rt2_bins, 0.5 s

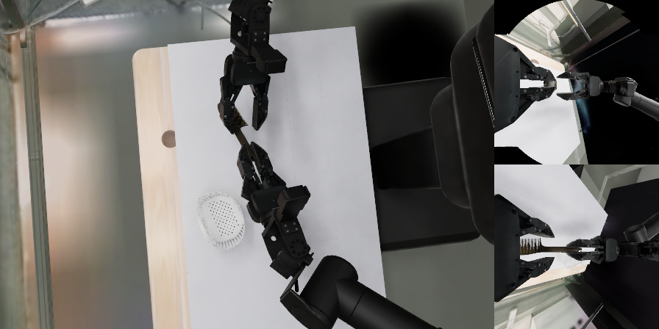R 311 -106 157, 12 80 -59, 94 10 33, 53. L 298 -53 179, 23 -89 -39, -94 -10 -33, 16. Camera 308 35 1031, 0 -7 -100, -100 9 0

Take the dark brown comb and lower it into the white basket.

0 123 85 148 128 128 128 126 124 148 138 123 138 158 255
